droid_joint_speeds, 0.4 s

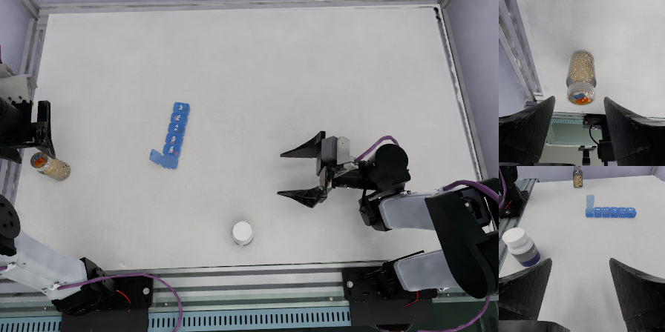R joints 15 94 14 78 -67 -1, 227 -82 103, 13 99 -1, 99 -13 -1, 80. L joints 24 107 89 -71 1 19, 287 446 104, 1 0 -100, 9 -100 0, 68. Camera 30 1 795, 30 -1 -95, -3 -100 0

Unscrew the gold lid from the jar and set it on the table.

[0.00, 0.00, 0.00, 0.00, 0.00, 0.00, 0.09, -0.01, 0.01, 0.01, -0.01, -0.01, -0.01, 0.23]
